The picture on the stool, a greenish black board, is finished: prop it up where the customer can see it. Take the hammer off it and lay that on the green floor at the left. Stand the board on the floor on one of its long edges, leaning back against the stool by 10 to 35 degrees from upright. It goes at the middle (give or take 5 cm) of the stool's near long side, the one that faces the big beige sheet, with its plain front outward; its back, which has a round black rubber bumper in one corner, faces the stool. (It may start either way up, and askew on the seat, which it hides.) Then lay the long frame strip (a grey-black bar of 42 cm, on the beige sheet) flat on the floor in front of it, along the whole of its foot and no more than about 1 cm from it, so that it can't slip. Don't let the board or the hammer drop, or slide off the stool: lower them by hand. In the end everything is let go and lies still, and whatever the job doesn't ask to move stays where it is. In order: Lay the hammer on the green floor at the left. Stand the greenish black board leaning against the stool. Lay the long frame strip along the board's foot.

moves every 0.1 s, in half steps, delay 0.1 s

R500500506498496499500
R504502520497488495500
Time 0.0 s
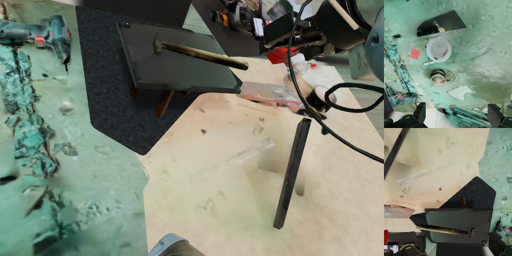C546 R566576368489588546403501474088 L390574321490587548404503474088

R504504544492472491500
R508510573488454484500
R506522606483436477500
R501538639478418473500
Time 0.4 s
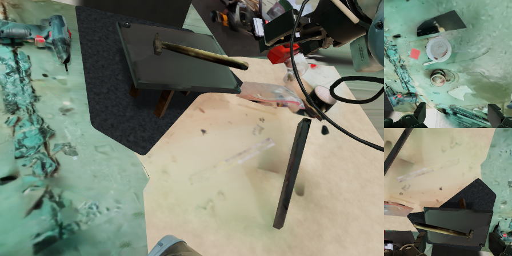C546 R566577374487590541408504462088 L390574321490587548404503474088

R489562668477404469500
R475588690475392468500
R456616706472382468500
R437644713474378469500
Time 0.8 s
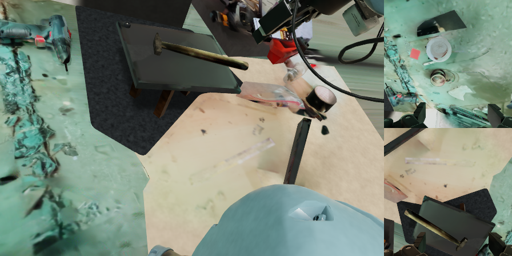C546 R565584394486596525431509428088 L390574321490587548404503474088

R444620666478404476500
R429636658479406479500
R418648646479408482500
R408662643479406482500
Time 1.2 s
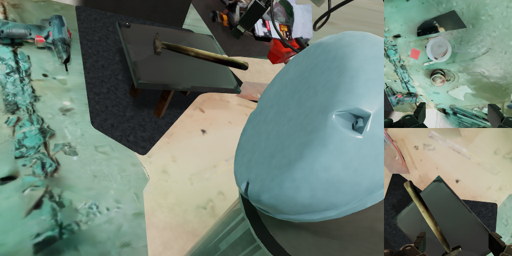C546 R559598413488599512464506407088 L390574321490587548404503474088

R403666630479410484500
R410652607482420487500
R427620577487440491500
R451582550491460495500
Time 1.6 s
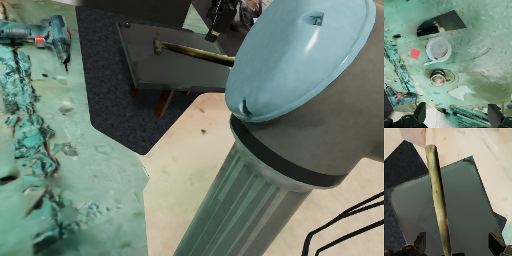C546 R547619430493600498503498400088 L390574321490587548404503474088

R471548528495476496500
R484526515497488497500
R492512509498494499500
R496506505
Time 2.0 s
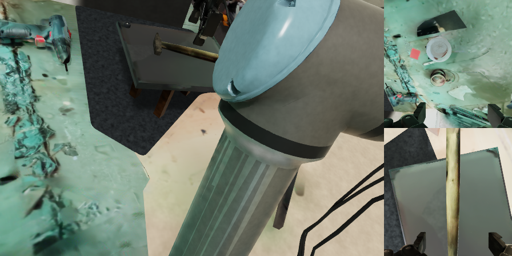C546 R544624433494600495513496401088 L390574321490587548404503474088

R497502503
hold
hold
hold
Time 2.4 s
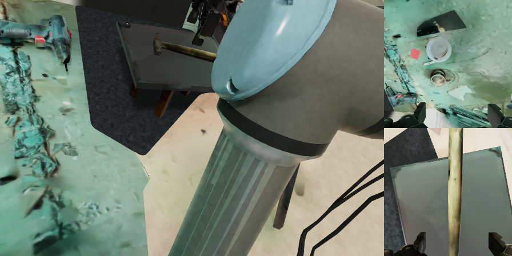C546 R543625434495600495514496401088 L390574321490587548404503474088

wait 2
R504524498
R510570495
R514592493500502500500
R512584495
R510560495
R505536497
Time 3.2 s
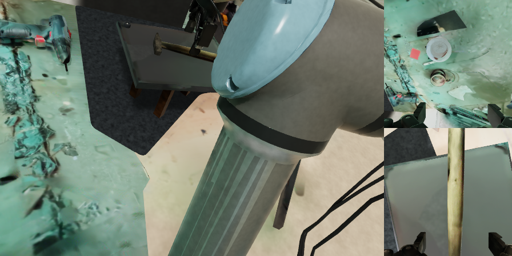C546 R544634433495600495513496401088 L390574321490587548404503474088

R504520498
R504510498
R503506500
R503504500
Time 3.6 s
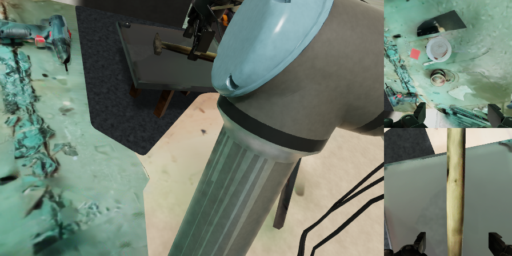C546 R545636433495600495513496401088 L390574321490587548404503474088

hold
hold
hold
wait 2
R500498500500500500460
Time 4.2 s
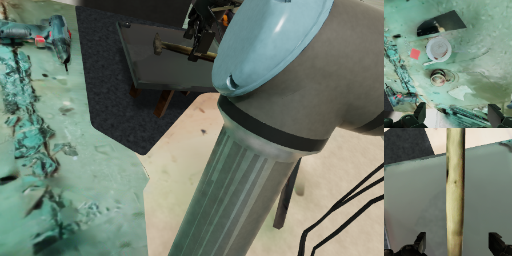C546 R545637433495600495513496401088 L390574321490587548404503474088

R500498500500500500460
R500498500500500500460
hold
R500498500500500500460
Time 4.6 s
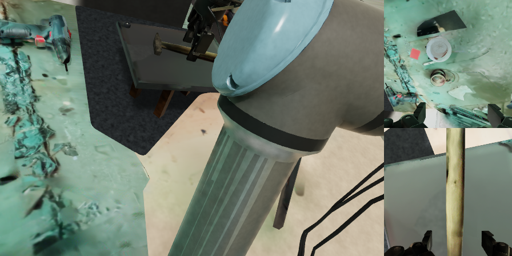C546 R545637433495600495513496401057 L390574321490587548404503474088

R500498500500500500460
R500498500500500500460
R500500500500500500460
R500500500500500500467
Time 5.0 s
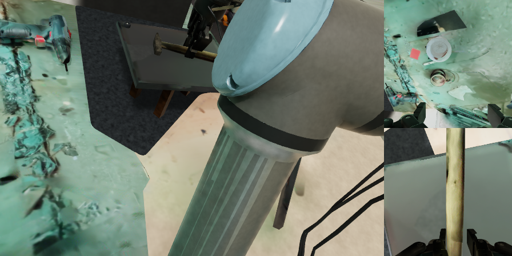C546 R545636433495600495513496401022 L390574321490587548404503474088

R498500499500500500478
R500500500500500500478
R500500500500500500479
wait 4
R497462497
R497424495
R487394475
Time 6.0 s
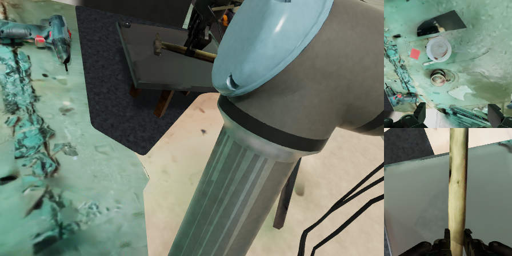C546 R545635432495600495513495401022 L390574321490587548404503474088

R480372459
R482398460
R485428468
R490458481
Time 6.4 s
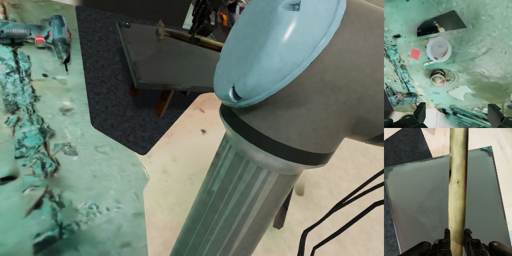C546 R543622429495600495513495401022 L390574321490587548404503474088

R494476489
R495488496
R497492497
hold
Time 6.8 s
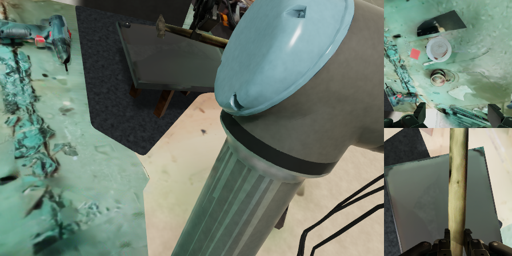C546 R542619427495600495513495401022 L390574321490587548404503474088

hold
hold
R500504503
R500504503
R500504503
R502504501
R502504501
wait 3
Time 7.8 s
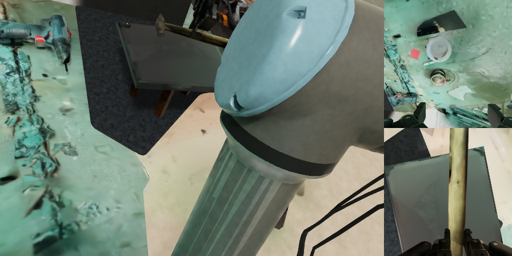C546 R542619427495600495513496401022 L390574321490587548404503474088

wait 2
R499500492500504500490
R497498470500510500490
R493498438501522498490
R490494399501536496490
R486500358501548496490
R483508318500560494490
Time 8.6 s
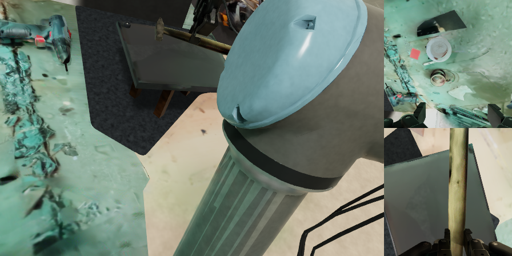C546 R542619419495600495502496400022 L390574321490587548404503474088

R483522284500570494490
R483538257501578493490
R485556240501584493490
R489548297500564494490
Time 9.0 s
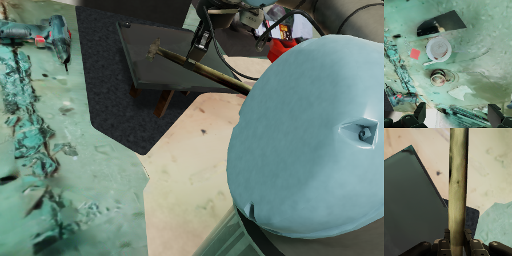C546 R540621397496600496477495403022 L390574321490587548404503474088

R490564295500566494490
R493576295501566496490
R494590288501568496490
R495600289502568494490
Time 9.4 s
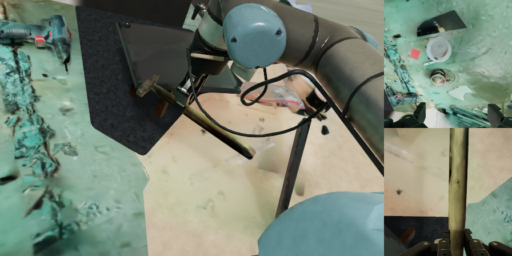C546 R539628371497600497450496413022 L390574321490587548404503474088

R498602307502564494490
R500592338501554496490
R500572381503540497490
R500548423501526498490
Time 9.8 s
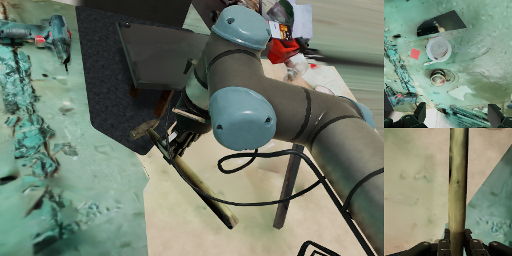C546 R538641346499600498428498431022 L390574321490587548404503474088

R500528455501516498490
R500514476500508500490
R499506489
R500502494
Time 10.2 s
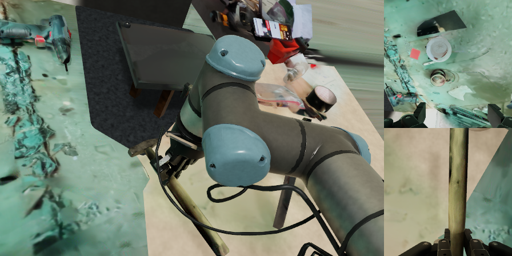C546 R539645341499600498423498436022 L390574321490587548404503474088

hold
R493506502
R475520513501506498490
R448542524501512498490
R414570532501520498490
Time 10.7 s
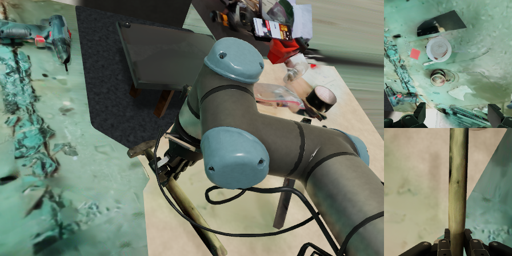C546 R537646341499600499422498437022 L390574321490587548404503474088

R383598531501526498490
R358620523501530498490
R345634508501532498490
R345636492501530498490
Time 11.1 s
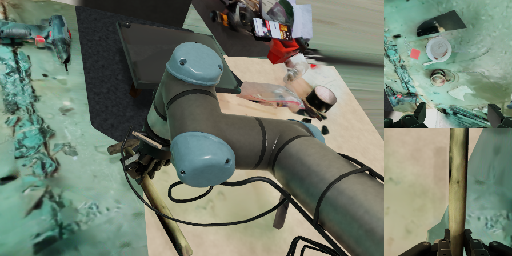C546 R523658345500600499416499446022 L390574321490587548404503474088

R361626480501526498490
R392600478501520498490
R429570481501514498490
R458542487500508500490
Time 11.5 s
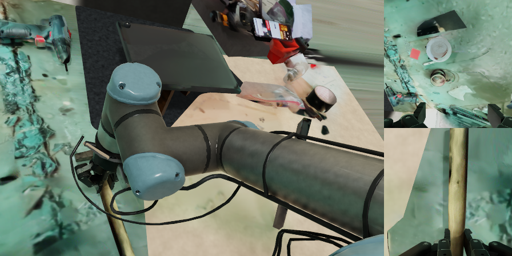C546 R509670343500600500411500455022 L390574321490587548404503474088

R477522493
R490512496
R494506498
R497502500
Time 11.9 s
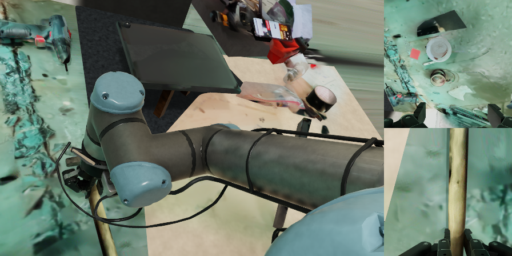C546 R505674342500600500410500457022 L390574321490587548404503474088

hold
hold
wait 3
R499498502500500500533
R500498500500500500533
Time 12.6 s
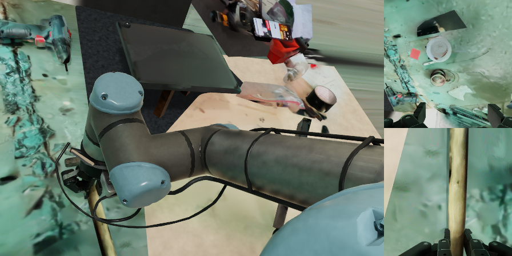C546 R505674342500600500410500457022 L390574321490587548404503474088

R500498500500500500533
R500498500500500500533
R503454500499500502523
R505410504497500503509
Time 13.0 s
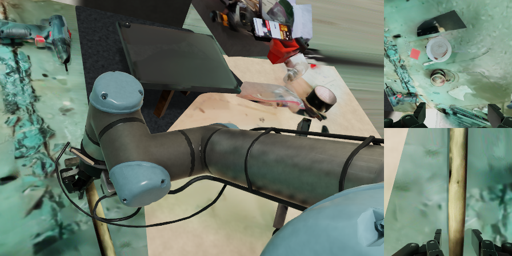C546 R505674342500600499410500457055 L390574321490587548404503474088

R514370512486500509500
R524344521476500516500
R533332529463500524500
R542326534457500529500
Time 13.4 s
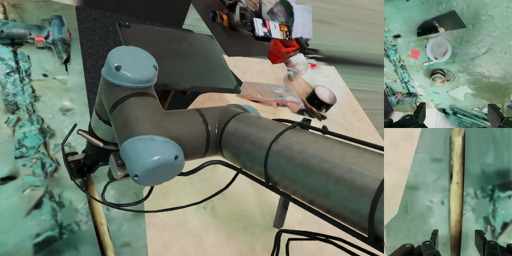C546 R506659344496600493410493457055 L390574321490587548404503474088

R535366527465500525500
R524406518476500519500
R515446510485500511500
R507472504492500506500
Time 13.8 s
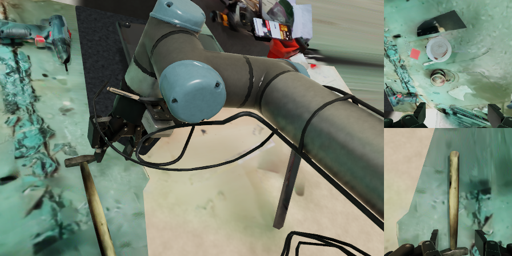C546 R510643347486597479411479459055 L390574321490587548404503474088

R503488503
R502494501
hold
hold
